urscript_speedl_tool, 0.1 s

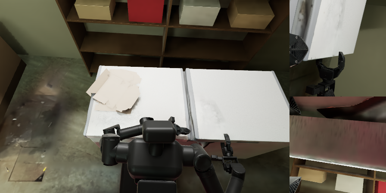R 629 1280 373, 7 20 98, -13 -97 20, 108. L 346 1227 382, 97 22 -7, -1 -26 -96, 0. Camera 1347, 1 87 49, 100 -1 0

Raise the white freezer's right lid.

speedl(in_tool([0.001, -0.003, 0.003, 0.00, 0.00, 0.00]), a=5) # right
rq_move(0) # right
speedl(in_tool([0.000, 0.000, 0.000, 0.00, 0.00, 0.00]), a=5) # left
rq_move(255) # left
